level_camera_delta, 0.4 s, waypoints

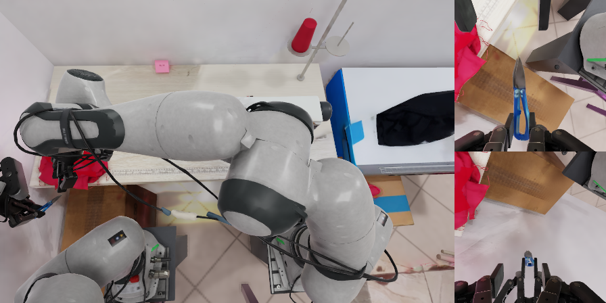R -452 690 122, -46 69 -56, 57 -25 -78, 52. L -526 738 44, 20 97 -17, 57 -25 -78, 22. Camera 919, 4 95 31, 100 -5 0

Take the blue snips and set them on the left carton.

R613447588514478497501 L457629441508477509479
